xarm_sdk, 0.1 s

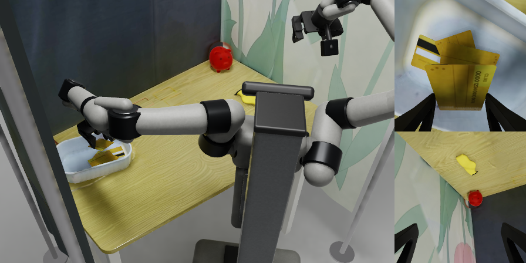R 309 -92 440, 47 17 -87, -34 94 1, 89. L 139 558 84, 0 0 -100, -86 51 0, 53. Base. Camera -797 80 1031, 73 11 -67, 15 -99 0
right.set_servo_cartesian([309.0, -92.0, 439.8, 179.4, 29.8, -160.5])
right.set_gripper_position(840)
left.set_servo_cartesian([138.8, 558.4, 84.5, -179.9, 0.0, -120.9])
left.set_gripper_position(503)
base.move(0.0, 0.0, 0.0)

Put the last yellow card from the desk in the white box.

right.set_servo_cartesian([309.1, -92.0, 439.8, 179.3, 29.7, -160.6])
left.set_servo_cartesian([130.3, 559.8, 59.1, -179.5, -0.3, -122.4])
left.set_gripper_position(378)
